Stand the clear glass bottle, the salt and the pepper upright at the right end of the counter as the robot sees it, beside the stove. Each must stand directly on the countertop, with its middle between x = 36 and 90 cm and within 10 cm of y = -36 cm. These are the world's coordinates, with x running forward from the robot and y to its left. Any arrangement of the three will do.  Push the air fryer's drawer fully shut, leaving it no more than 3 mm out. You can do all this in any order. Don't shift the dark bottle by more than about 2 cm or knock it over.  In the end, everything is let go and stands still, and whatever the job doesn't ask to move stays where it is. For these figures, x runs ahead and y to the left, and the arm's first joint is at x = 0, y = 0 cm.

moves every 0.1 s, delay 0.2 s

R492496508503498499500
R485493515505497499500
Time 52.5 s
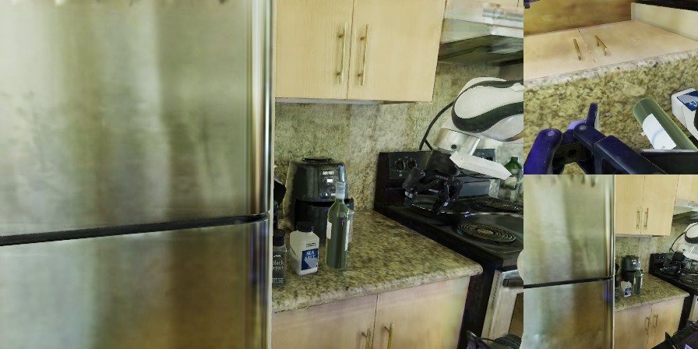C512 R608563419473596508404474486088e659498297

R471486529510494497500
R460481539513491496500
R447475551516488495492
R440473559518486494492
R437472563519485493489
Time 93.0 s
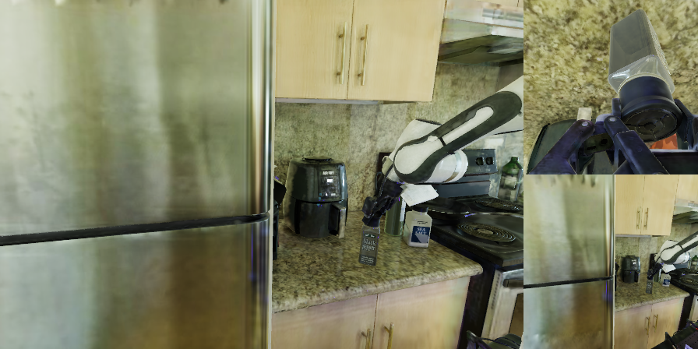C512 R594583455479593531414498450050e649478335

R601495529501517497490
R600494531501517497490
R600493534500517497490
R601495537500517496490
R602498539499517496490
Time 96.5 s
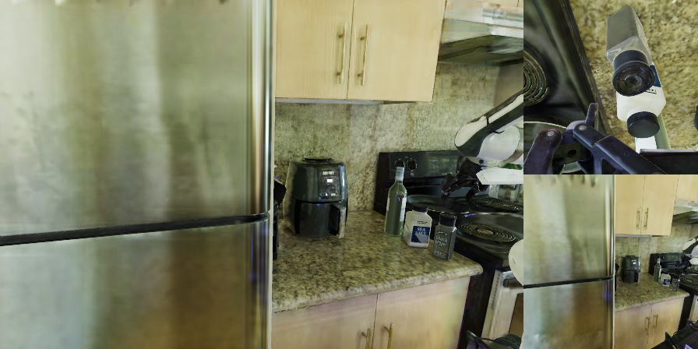C512 R672573472496592539400498494088e650478337

R505498494499503497500
R504498495
R503498496
R501498497
R500498499
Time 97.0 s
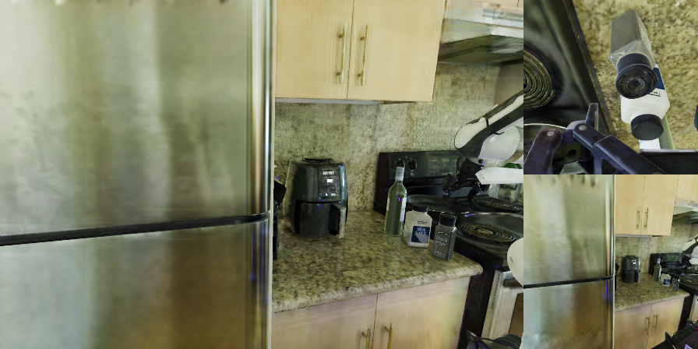C512 R673573471499593538400500496088e649478336

hold
hold
hold
hold
hold
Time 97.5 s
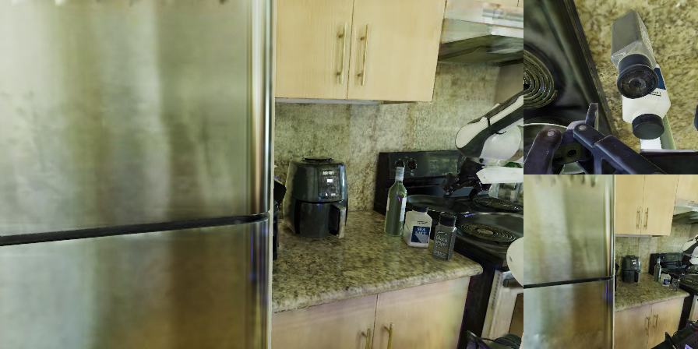C512 R673572471499593538400500497088e649478335

hold
hold
hold
hold
hold
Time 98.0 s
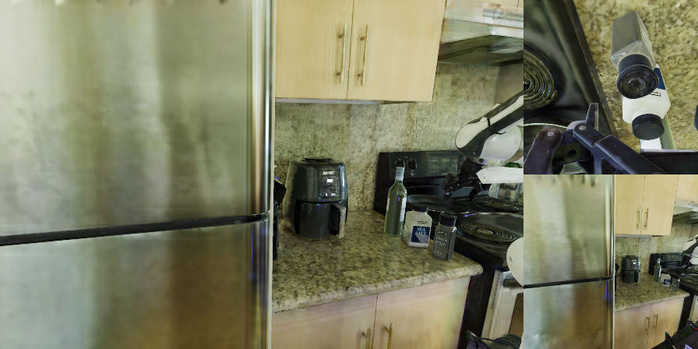C512 R673572471499593538400500497088e649478335

hold
hold
hold
hold
hold
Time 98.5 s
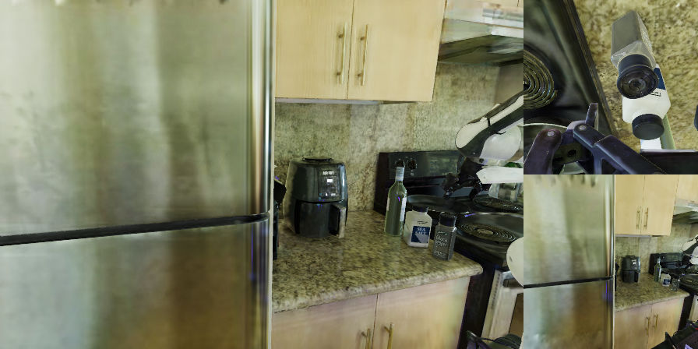C512 R673572471499593538400500497088e649478335

done
